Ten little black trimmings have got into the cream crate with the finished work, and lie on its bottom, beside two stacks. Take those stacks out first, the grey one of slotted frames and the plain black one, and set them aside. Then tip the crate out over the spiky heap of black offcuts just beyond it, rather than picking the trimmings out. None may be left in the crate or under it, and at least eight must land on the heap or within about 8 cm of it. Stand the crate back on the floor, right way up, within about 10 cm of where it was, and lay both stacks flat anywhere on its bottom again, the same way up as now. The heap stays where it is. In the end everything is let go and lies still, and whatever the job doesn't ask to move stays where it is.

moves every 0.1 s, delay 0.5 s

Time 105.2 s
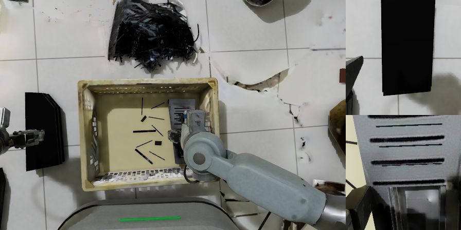C583 R534710242500599513600500503074e609603194 L421679242501599510600498510099e366556181

R519439510e530461516 L527490518494481494500
R544463513 L528494519495481495460
R555484513 L531496519494482494460
R567496512 L533499519494481494463
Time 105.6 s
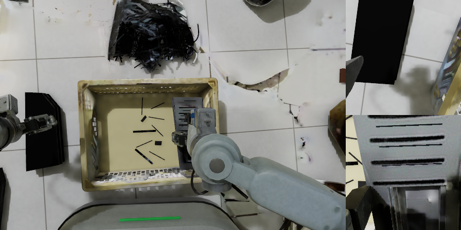C583 R534687242500599512600499503074e615597195 L432675246507600502594493534099e369564185

R565498511e531444479 L531501521494481495482
R567501511e524447480 L534503518493482494493
R568503512 L533504519493481494500
R558521510 L533504519494481494500
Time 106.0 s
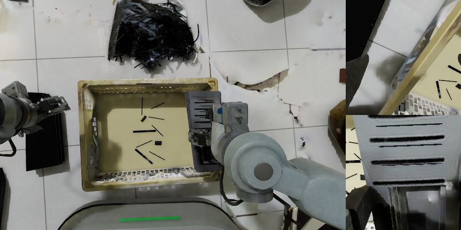C583 R545669245498599514600501504074e627582196 L445671252516599496580490559079e374574191

R548539508 L533504519494481494500
R528556500 L534503519493481494500
R513564498 L534503519493481494500
R501566496 L533504519493481494500e533529502
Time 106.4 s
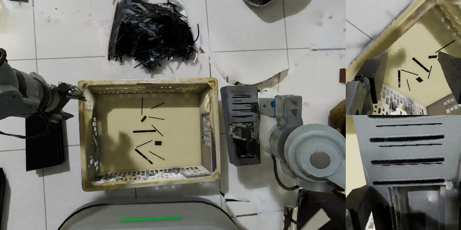C583 R571669248498599514600502504074e639562188 L459672260526596492560491579053e382585198

R503564497 L533504518493481494500e536531499
R505550498 L535505516493481494500
R504536498 L532505516493481494500
R503524500 L527504514494485495500
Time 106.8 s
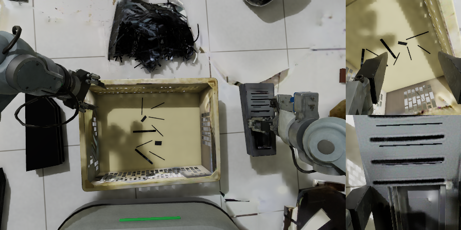C583 R587685252499599515600500504074e639561186 L474673267537593491535495593053e392594202

R501519500e494508509 L520504510495488496500e531520494
R501510500e497502508 L511503506498493498500e522515493
R500502502 L504501500499497499500
R500500503 L498501500
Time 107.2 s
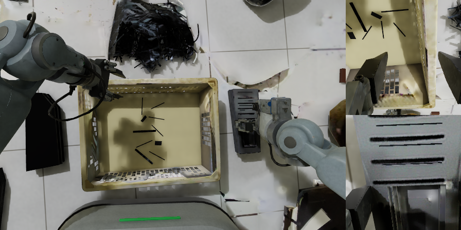C583 R587708251499599514600501504074e634574189 L488674275547588494509503600053e405604203

R500500503
R500499503
R500499503
R500499503
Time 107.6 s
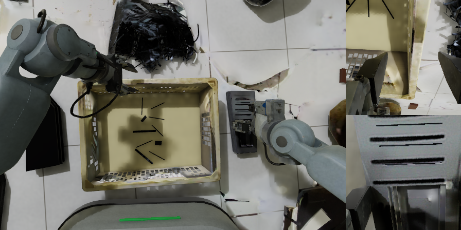C583 R587714250499599514600501503074e632577191 L496675278551586496495507600053e414610202

R500499503
R500499502
R500500502
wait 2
R500499501500500500521 L506513500500500500495
R500499501500500500521 L513526499500501500495
R500500500500500500516 L519535495
R500502496499499500505 L519538494e529513495
R499486495 L518537495e529513495
R499470496e511477499 L519534495
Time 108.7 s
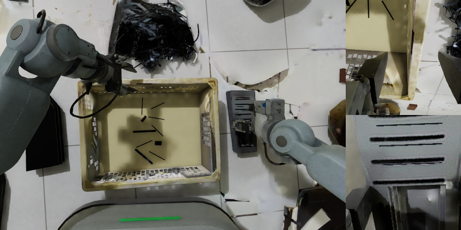C583 R587714251499599514600501503075e631577192 L495675279551586497495507600052e414611202

R499449501e516466496 L509520497499500499460
R498438502 L503508497499501500460
R496445501 L500501500499500500463
R494454502 L501500500500500500482
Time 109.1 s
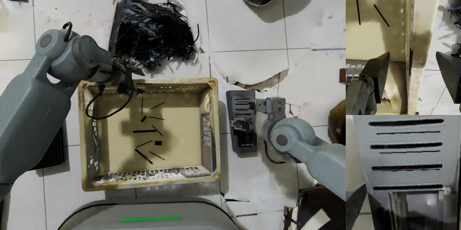C583 R587713252499599515600500504093e632576191 L502688278551586496496506600048e422614202

R495475500
R497491501 L501499501
L501500501
hold
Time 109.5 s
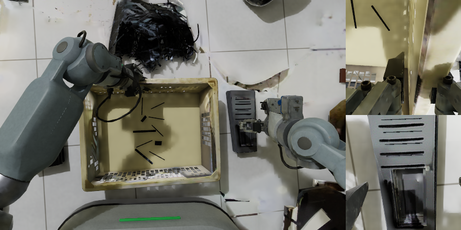C583 R588694251500599514600500503093e638565189 L505695277551586495496508600011e427616201

hold
hold
hold
hold
